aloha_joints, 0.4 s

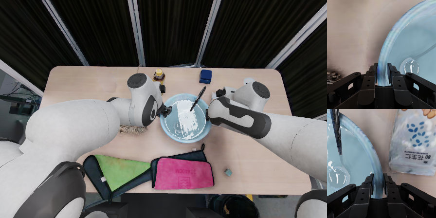R joints -41 20 37 -135 7 150 -55, 510 -241 88, 1 26 -96, -2 -96 -26, 17. L joints -6 22 -17 -127 -17 153 -51, 514 -1 86, -1 -26 -97, -1 -97 26, 19. Camera 215 -20 912, 37 2 -93, 6 -100 1
[-0.112, 0.391, -0.295, -2.216, -0.299, 2.666, -0.890, 0.22, -0.723, 0.343, 0.651, -2.358, 0.118, 2.615, -0.968, 0.21]

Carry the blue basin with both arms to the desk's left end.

[-0.112, 0.387, -0.295, -2.224, -0.300, 2.669, -0.888, 0.00, -0.723, 0.343, 0.650, -2.358, 0.118, 2.614, -0.965, 0.00]
